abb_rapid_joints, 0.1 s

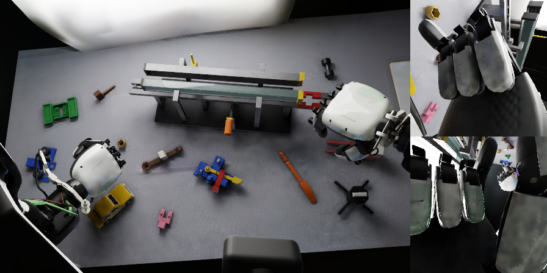R joints -26 -29 41 -63 17 0, 343 -138 168, -45 54 -71, -73 -69 -5, 29, tips 48 100 69, 50 47 74, 23 76 8, 36 74 -7, 49 74 -22. L joints 103 -47 50 -12 -84 109, 301 384 67, 18 17 -97, 68 -73 0, 20, tips 27 -102 63, 26 -56 65, 13 -81 3, 28 -79 -10, 44 -78 -23. Camera 142 22 852, 28 12 -95, 7 -99 -11
T_ROB_R: MoveAbsJ [-26.5,-28.5,41.2,-63.4,16.9,-0.1], vmax, fine, tool0;
T_ROB_R: g_MoveTo 29.5;
T_ROB_R: Set_thumb [48.3,100.3,68.8];
T_ROB_R: Set_index [50.2,46.7,74.0];
T_ROB_R: Set_middle [23.2,75.7,8.3];
T_ROB_R: Set_ring [35.7,74.4,-7.2];
T_ROB_R: Set_little [48.9,74.5,-22.2];
T_ROB_L: MoveAbsJ [102.9,-46.7,49.7,-12.3,-84.0,109.0], vmax, fine, tool0;
T_ROB_L: g_MoveTo 19.6;
T_ROB_L: Set_thumb [27.2,-101.7,62.6];
T_ROB_L: Set_index [26.0,-56.4,65.1];
T_ROB_L: Set_middle [12.8,-80.7,2.5];
T_ROB_L: Set_ring [28.4,-79.3,-10.2];
T_ROB_L: Set_little [44.1,-78.0,-23.0];

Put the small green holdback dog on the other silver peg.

T_ROB_R: g_MoveTo 35.2;
T_ROB_R: Set_thumb [48.3,99.5,68.6];
T_ROB_R: Set_index [50.2,47.2,73.8];
T_ROB_L: MoveAbsJ [103.5,-48.3,51.3,-11.6,-85.0,109.3], vmax, fine, tool0;
T_ROB_L: g_MoveTo 25.3;
T_ROB_L: Set_thumb [27.2,-101.6,62.5];
T_ROB_L: Set_index [26.0,-56.9,64.9];
